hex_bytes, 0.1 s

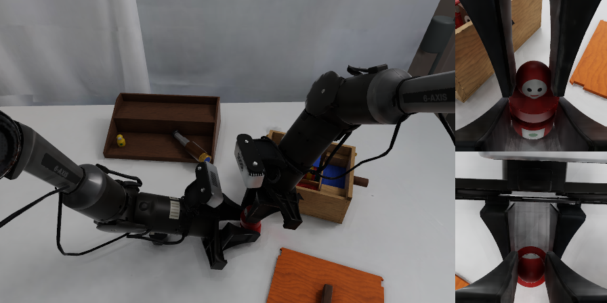R 35 419 315, -47 88 -11, -20 2 98, 22. L 30 463 314, 88 44 16, 18 -1 -98, 37. Camera 485, -1 67 74, 100 1 0

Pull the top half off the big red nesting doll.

80E8027EC800800800FFF80A7FB7FF800800800FFF
